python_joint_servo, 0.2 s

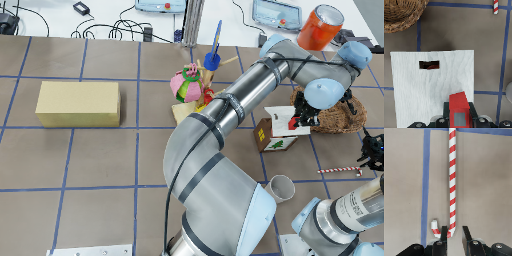R joints 37 -84 129 -135 -89 -147, 360 -628 66, 0 0 -100, 100 7 0, 21. L joints -137 -137 -42 -91 90 39, 454 -300 218, -1 1 -100, -100 -7 1, 23. Camera 1 199 954, 49 -16 -86, -8 -99 14
right.servo_j([0.642, -1.473, 2.246, -2.353, -1.546, -2.568])
right.gripper.move(0.021)
left.servo_j([-2.386, -2.398, -0.735, -1.587, 1.568, 0.689])
left.gripper.move(0.023)

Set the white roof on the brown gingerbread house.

left.servo_j([-2.387, -2.400, -0.745, -1.575, 1.568, 0.689])
left.gripper.move(0.000)
